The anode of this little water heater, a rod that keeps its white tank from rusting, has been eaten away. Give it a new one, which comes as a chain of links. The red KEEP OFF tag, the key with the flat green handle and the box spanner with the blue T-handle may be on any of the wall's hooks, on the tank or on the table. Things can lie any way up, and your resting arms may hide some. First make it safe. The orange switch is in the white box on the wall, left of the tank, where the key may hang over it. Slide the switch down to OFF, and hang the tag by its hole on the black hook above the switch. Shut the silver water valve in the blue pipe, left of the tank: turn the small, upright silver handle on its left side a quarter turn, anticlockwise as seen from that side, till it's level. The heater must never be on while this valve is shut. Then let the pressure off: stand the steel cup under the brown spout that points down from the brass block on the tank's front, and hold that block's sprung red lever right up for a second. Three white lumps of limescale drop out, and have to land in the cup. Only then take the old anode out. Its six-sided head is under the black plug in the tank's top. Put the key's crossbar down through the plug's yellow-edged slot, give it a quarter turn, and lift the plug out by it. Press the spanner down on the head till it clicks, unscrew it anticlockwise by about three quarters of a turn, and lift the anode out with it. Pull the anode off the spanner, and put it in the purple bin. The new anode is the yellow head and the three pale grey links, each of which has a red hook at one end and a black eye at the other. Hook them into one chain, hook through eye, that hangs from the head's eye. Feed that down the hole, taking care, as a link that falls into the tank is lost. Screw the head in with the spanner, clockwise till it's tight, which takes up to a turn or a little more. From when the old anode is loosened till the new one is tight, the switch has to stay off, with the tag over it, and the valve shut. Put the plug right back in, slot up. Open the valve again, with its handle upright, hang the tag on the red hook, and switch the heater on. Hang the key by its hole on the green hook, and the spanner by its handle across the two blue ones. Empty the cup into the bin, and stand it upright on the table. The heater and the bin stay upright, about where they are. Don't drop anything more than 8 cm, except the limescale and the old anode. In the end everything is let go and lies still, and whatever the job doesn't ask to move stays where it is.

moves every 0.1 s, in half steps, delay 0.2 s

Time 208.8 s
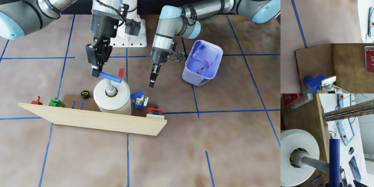C565 R472603313478571433478430432016 L522660332482575436479433428000

R311506510500462500490
R325554507500466500490
R350590502500470500490
R394636494498480500490
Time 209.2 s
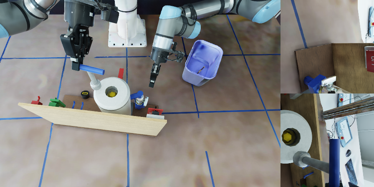C565 R453600313487571431487430430016 L522660332482575436479433428000

R431670488498488500490
R459674486500494500490
R477674485
R487638487
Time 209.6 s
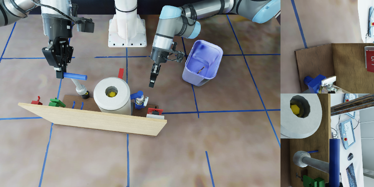C565 R442617313492571430493429430016 L522660332482575436479433428000

R490608491
R494568494
R496540498
R498522498
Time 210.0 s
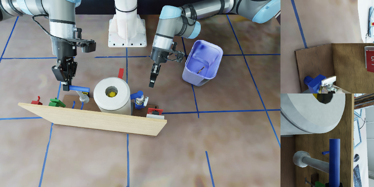C565 R440633311493571430493430429016 L522660332482575436479433428000

R498510500
R498504500
hold
hold
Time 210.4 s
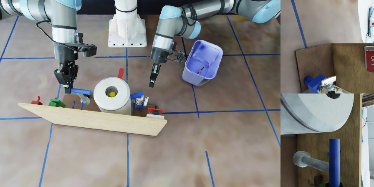C565 R440636311493571430493430429016 L522660332482575436479433428000

hold
R499514490
R499528482502498498490
R498532466
R495532450
R493524442
R493516436
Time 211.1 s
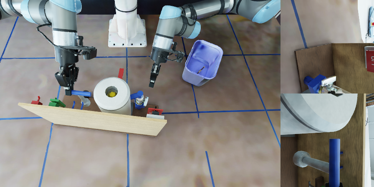C565 R440639309493572431493430429016 L522660332482575436479433428000

R495508444
R496504454
R498500470
R499498480
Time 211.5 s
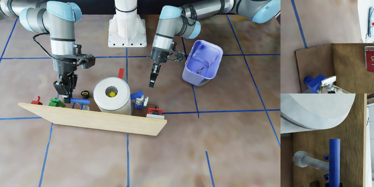C565 R439641302494572431493431428016 L522660332482575436479433428000

R499504488
R500512492
R500518494
R500522496
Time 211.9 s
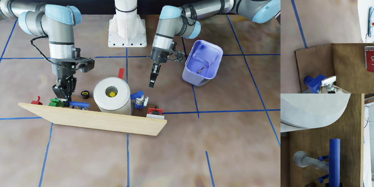C565 R438642300494572431493431428016 L522660332482575436479433428000

R500518498
R500514500
R500508500
R500506500
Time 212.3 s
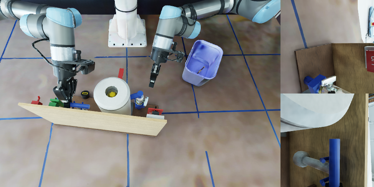C565 R438644299494572431493430428016 L522660332482575436479433428000

hold
hold
hold
hold
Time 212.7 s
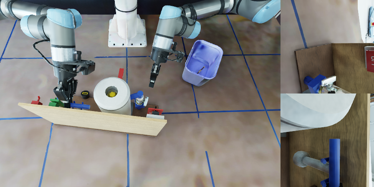C565 R439644299494572430493430429016 L522660332482575436479433428000

R500502500502500502514
R500502500502500502514
R500502502502500502514
R500502502502500500514
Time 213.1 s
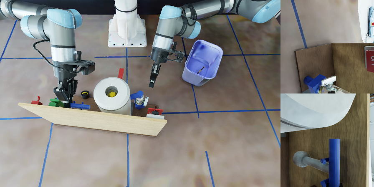C565 R439644299494572430493430429016 L522660332482575436479433428000

R501486516502500500513
R502468530
R505438558
R508414585500498500500
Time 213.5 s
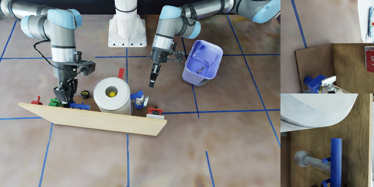C565 R439644300493572431494431428030 L522660332482575436479433428000

R505456594511474521506
R503506598520450541506
R497576594533418564514
R491630592542394578514
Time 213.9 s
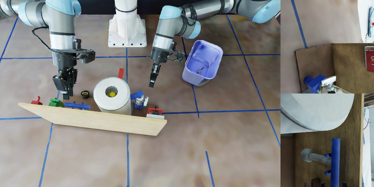C565 R439637309494573432500432427030 L522660332482575436479433428000

R485666593548374587518
R479686597549362589516
R471692603552354585519
R466692608552348579515
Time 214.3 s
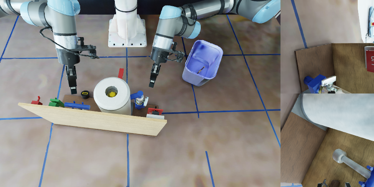C565 R438653320496583444553454429044 L522660332482575436479433428000

R465666598547366567516
R467642586539382552512
R477596561528418536507
R486560539517448521500
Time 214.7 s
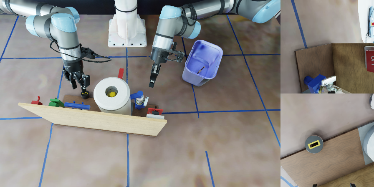C565 R434675332496592460594490469059 L522660332482575436479433428000

R493532522509472511500
R495514510506486506500
R498506504502494502500
hold
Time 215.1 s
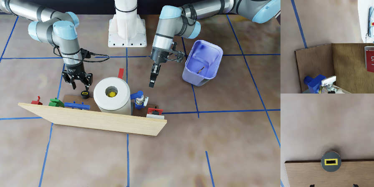C565 R432683337496594466599500489063 L522660332482575436479433428000

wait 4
R502520504
R501542510
R501572512
R501594514
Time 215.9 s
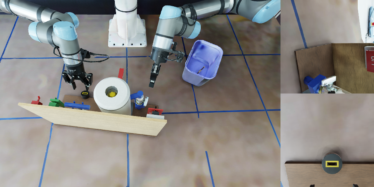C565 R432684337496594466600501490063 L522660332482575436479433428000

R500594504
R498590496
R498570492
R501552490
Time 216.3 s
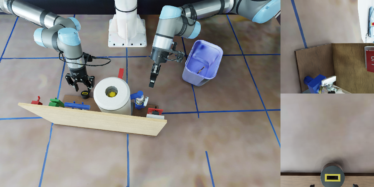C565 R432695339496594466600501490063 L522660332482575436479433428000

R500532492
R502518494
R502510496
R502504498
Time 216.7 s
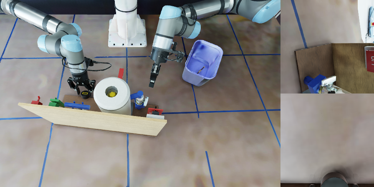C565 R432701338496594466600501490063 L522660332482575436479433428000

R502502498500500498460
R502500500500500498460
R502500500500500498460
hold
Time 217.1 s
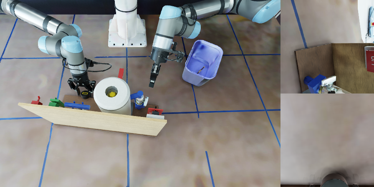C565 R432701337496594466600500490063 L522660332482575436479433428000

R500500500500500500460
R500500500500500500460
R500500500500502500460
R500472500500502500460
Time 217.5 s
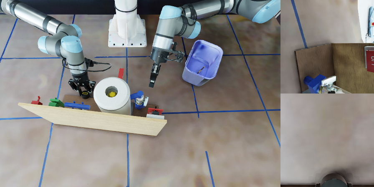C565 R432701337497594466600500490046 L522660332482575436479433428000

R500444500
R504396494502500500490
R507356488504500500490
R515324477512500499490
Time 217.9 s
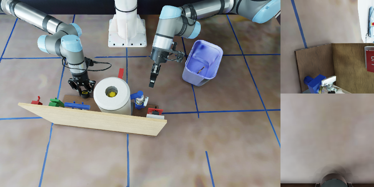C565 R432698338496594466599500490046 L522660332482575436479433428000

R524304467518500497490
R532290460524500497490
R536284454528500495490
R539278452530500496490
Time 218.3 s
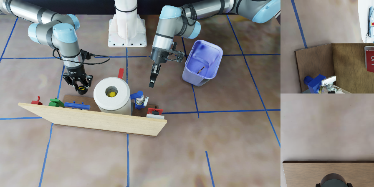C565 R434677335497596472600501490046 L522660332482575436479433428000

R541276450530500496490
R541276450530500496490
R543278450530500496490
R559300447526500495490
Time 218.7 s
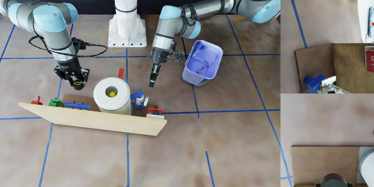C565 R439651329498599484600501490046 L522660332482575436479433428000

R571324444522500497490
R601368439512500497490
R626406434502500498490
R650452432492500500490
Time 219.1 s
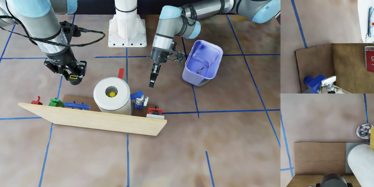C565 R446629322499600495600500491046 L522660332482575436479433428000

R668486429486500501490
R662506436484500501490
R651518444482500501490
R620516458486500501490
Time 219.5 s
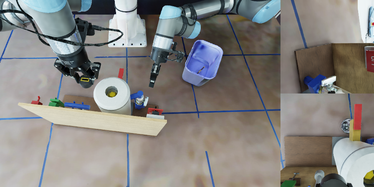C565 R464624314499600492600500491046 L522660332482575436479433428000

R592514469488500501490
R561508479492500500490
R537504488
R520500493
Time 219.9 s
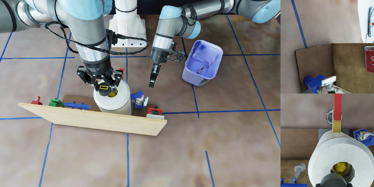C565 R477626309498599486600500491046 L522660332482575436479433428000

R510498499
R506498500
R504498500
R504498500
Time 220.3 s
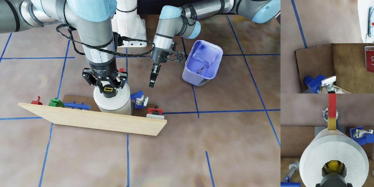C565 R479626308499599485600500491046 L522660332482575436479433428000

R504498500
R504498500
R504498500
R504498500
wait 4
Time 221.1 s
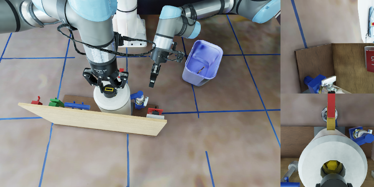C565 R480626308499599485600500491046 L522660332482575436479433428000

hold
R499512510
R501524518502498500490
R501530520
R499536520
R499528514
R499520510
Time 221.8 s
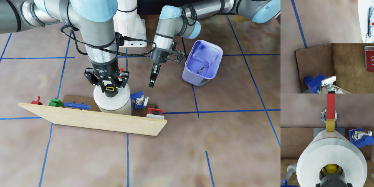C565 R481628310499599485600500491046 L522660332482575436480433428000

R498512506
R498508504
R498506504502500500490
R498504506
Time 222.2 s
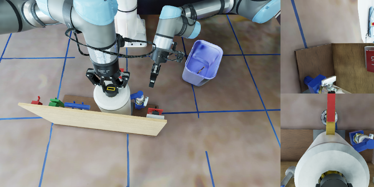C565 R481630311499599485600500492046 L522660332482575436480433428000

R498504508504500500490
R498506508
R498504508
R498504506
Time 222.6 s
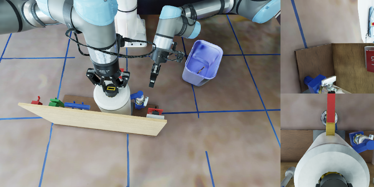C565 R481631311499599486600500492046 L522660332482575436480433428000

R498508502512500499490
R498510502520500497490
R498516500528500497490
R500516500530500498490
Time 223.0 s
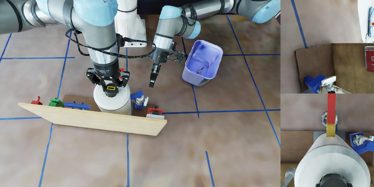C565 R481631312499599489600500492046 L522660332482575436479433428000

R500514500524500497490
R500510500516500499490
R500504500508500498490
R500504500
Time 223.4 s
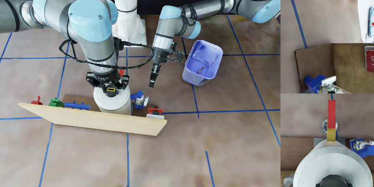C565 R481633312500600500600500491046 L522660332482575436479433428000

R498504500
R498504500
R498504500
R498504500
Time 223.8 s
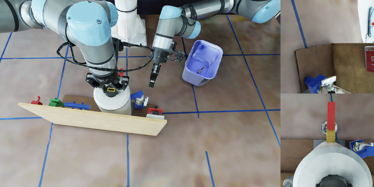C565 R481633312500600501600500491046 L522660332482575436479433428000

R498504500
R498504500
R498504500
R498504500
R498504500
R498504502502500500514
R498504502502500500512
R498504502502500500512
R498504502502500500512
R498490500502500500512
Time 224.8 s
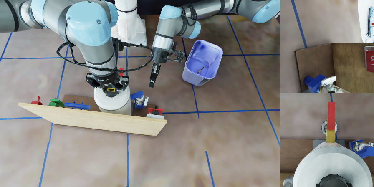C565 R481633312501600501600500492046 L522660332482575436479433428000

R498476500
R498452498
R498430496
R498430496
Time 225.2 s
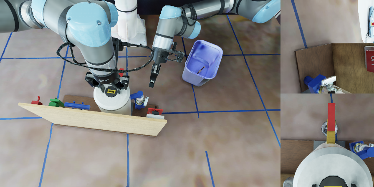C565 R481632312500600502600500492058 L522660332482575436479433428000

R498438498
R498456498
R498470498
R498482498
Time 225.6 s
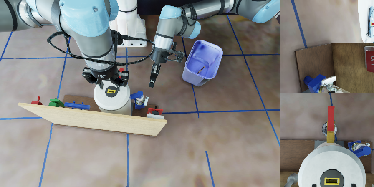C565 R481625312500600502600500492058 L522660332482575436479433428000

R498490498
R498492498
R498494498
R498496498
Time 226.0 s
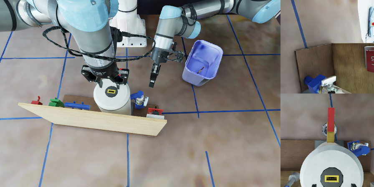C565 R481623312500600502600500492058 L522660332482575436479433428000

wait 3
L498510492
L497518486
L494538470
L492554456
L491566449
L491572447
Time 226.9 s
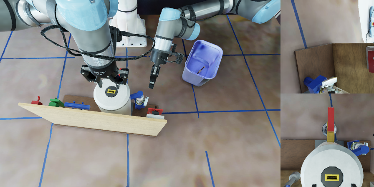C565 R481622311501600502600500492058 L522663330482575436479433428000

L494566462
L495558476
L499550488
L498544494
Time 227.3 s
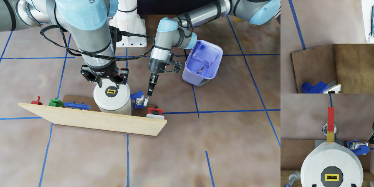C565 R481622311501600502600500492058 L521671324482575436479433428000

L498542496
L496542496
L495540490
L495536486
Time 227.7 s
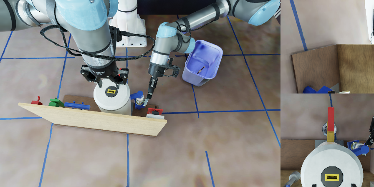C565 R481622311501600502600500492058 L521676323482574436480433428000

L493528480
L493520476
L495514480
L497506482
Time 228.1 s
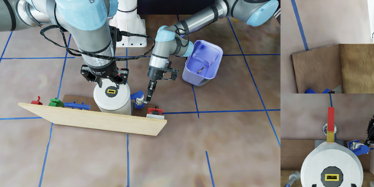C565 R481622311501600502600500492058 L520680322482575436480433428000

L499502488
L500500492
L500498492
L500496492
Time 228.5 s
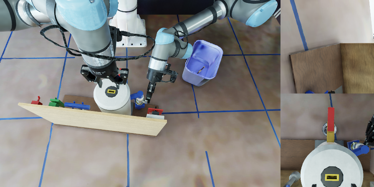C565 R481622311501600502600500492058 L520681320482575436479434428000

L500496494
L500496494
L500496494
L500496494
L500496494
L500496494
L500496494
L500496494
L500496494
L505482510
L511470527
L511456551496506496514
L510450575494514492500
L486472581485548475518
L462496582476578461518
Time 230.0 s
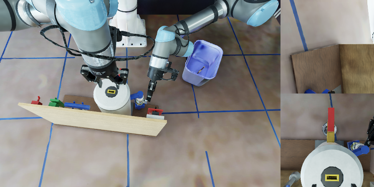C565 R481622311501600502600500492058 L521678324482574436478433429000

L442520579465604446524
L428536576457620438519
L426544578447628433532
L426548582442630431530
